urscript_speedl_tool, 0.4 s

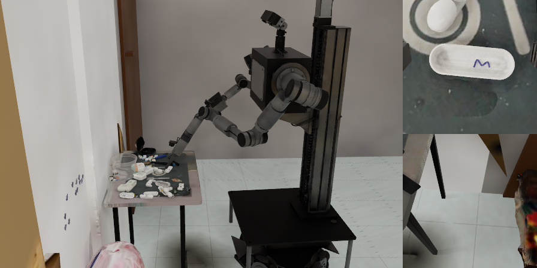R -18 709 2193, -79 62 -5, -10 -4 99, 92. L -152 817 1841, -52 85 9, 17 0 98, 72. Camera 860, 0 34 94, 100 0 0

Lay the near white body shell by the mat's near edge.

speedl(in_tool([0.000, 0.000, 0.000, 0.00, 0.00, 0.00]), a=5) # right
rq_move(0) # right
speedl(in_tool([0.036, -0.188, -0.089, -0.12, 0.08, 0.18]), a=5) # left
rq_move(76) # left
